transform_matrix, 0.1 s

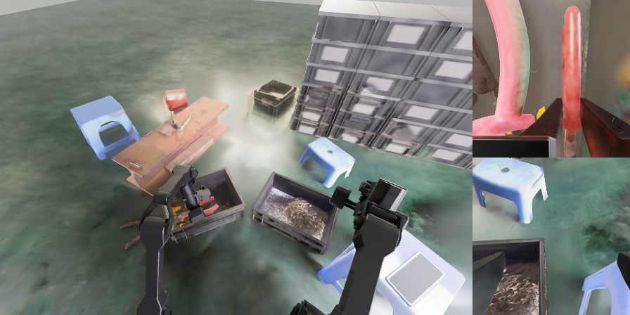R 292 -418 325, 66 -43 -61, -54 -84 1, 86. L 365 154 55, -30 -26 -92, -84 -39 38, 10. Camera -57 -21 887, 69 2 -72, 3 -100 0
right matrix: 0.521 -0.537 0.664 0.292 -0.319 -0.844 -0.432 -0.418 0.792 0.013 -0.610 0.325; gripper: 0.086
left matrix: 0.455 -0.839 -0.300 0.365 -0.885 -0.386 -0.262 0.154 0.104 0.385 -0.917 0.055; gripper: 0.010

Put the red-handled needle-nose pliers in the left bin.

right matrix: 0.521 -0.537 0.664 0.292 -0.319 -0.844 -0.432 -0.419 0.792 0.013 -0.611 0.325
left matrix: 0.461 -0.837 -0.297 0.364 -0.881 -0.391 -0.266 0.153 0.106 0.384 -0.917 0.054; gripper: 0.000
